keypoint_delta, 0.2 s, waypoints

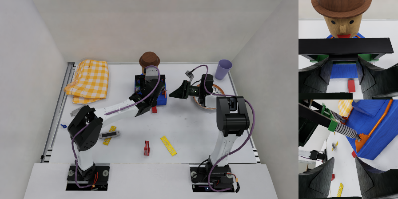R 114 813 539, -95 13 28, 26 82 51, 46. L -8 743 569, -1 26 97, 100 0 1, 52. Camera 935, -2 85 53, 100 2 0

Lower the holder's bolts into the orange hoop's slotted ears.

R500501499499495499501503503 L499505501461500499543500500
